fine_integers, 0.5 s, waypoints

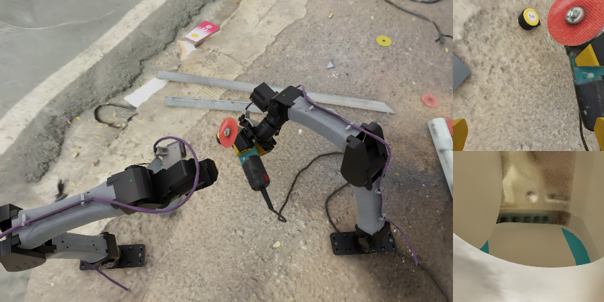R 276 -38 145, -36 59 -72, 18 -71 -68, 61. L 173 114 241, 57 -31 -76, 10 -89 44, 93. Camera -123 36 945, 46 -2 -89, -5 -100 -1
27550,-3829,14542,-23716,-3970,3590,6107,17314,11438,24147,25979,3236,7862,9300

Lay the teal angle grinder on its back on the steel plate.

29324,-538,16389,-21879,-4369,2675,1976,17458,5150,22873,23289,5151,8440,9300
